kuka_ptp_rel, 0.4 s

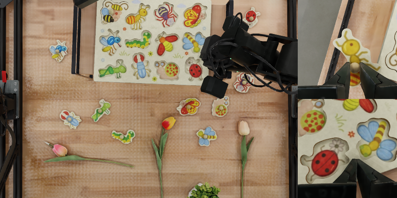R joints -18 79 57 -35 0 0, 119 -128 164, 19 52 -83, 94 -34 1, 0. L joints 50 113 105 -64 13 32, 321 147 195, 10 -38 -92, -96 -28 1, 11. Camera 3 5 871, 1 1 -100, 0 -100 -1

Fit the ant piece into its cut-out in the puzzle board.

L: PTP_REL {A1 -13.94, A2 6.70, A3 12.55, A4 -7.66, A5 -8.41, A6 -21.12}
L: GRIP(0.0)
